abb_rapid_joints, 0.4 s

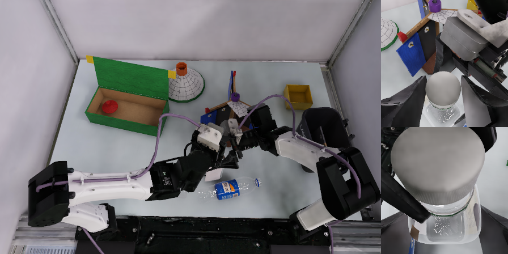R joints 25 88 45 -7 -70 -48, 219 -35 137, -20 94 -27, 98 20 0, 77. L joints -73 78 48 15 -45 -10, 221 -33 237, 88 -45 -17, -46 -89 -1, 41. Camera -180 27 983, 51 2 -86, 2 -100 -1
T_ROB_R: MoveAbsJ [25.4,88.0,45.2,-7.2,-69.6,-47.7], vmax, fine, tool0;
T_ROB_R: g_MoveTo 77.4;
T_ROB_L: MoveAbsJ [-73.0,77.8,48.1,14.7,-45.2,-10.3], vmax, fine, tool0;
T_ROB_L: g_MoveTo 41.4;

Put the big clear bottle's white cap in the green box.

T_ROB_R: MoveAbsJ [25.1,88.0,45.1,-7.1,-69.2,-47.5], vmax, fine, tool0;
T_ROB_R: g_MoveTo 37.6;
T_ROB_L: MoveAbsJ [-72.9,78.2,48.1,15.6,-45.7,-10.0], vmax, fine, tool0;
T_ROB_L: g_MoveTo 0.0;
